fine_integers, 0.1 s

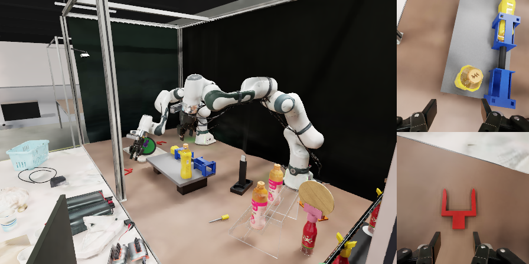R 774 -354 82, 46 18 -87, 36 -93 0, 48. L 658 227 384, -8 -34 -94, -97 -20 15, 65. Camera 1284 1222 755, -56 -78 -28, -82 58 0
77381,-35353,8178,-28974,-5448,-7700,4765,65788,22686,38391,22043,-17510,2195,6522

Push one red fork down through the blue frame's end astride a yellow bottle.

77383,-35327,8166,-28966,-5445,-7701,4795,64143,22734,35339,19671,-17123,3747,7427
